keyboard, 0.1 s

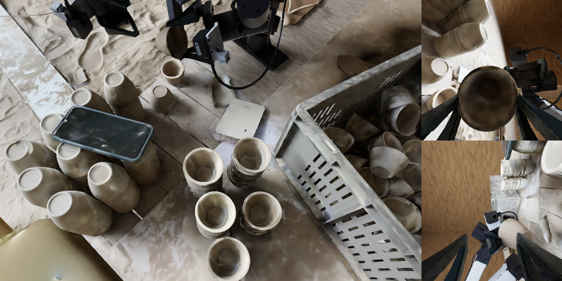R -167 367 465, 72 1 -70, 1 100 3, 68. L -70 417 459, -96 27 -6, -27 -91 30, 68. Camera 574, 0 89 45, 100 0 0

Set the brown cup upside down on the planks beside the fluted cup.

L> a2 r4 s2 i2 q2 j2 x3
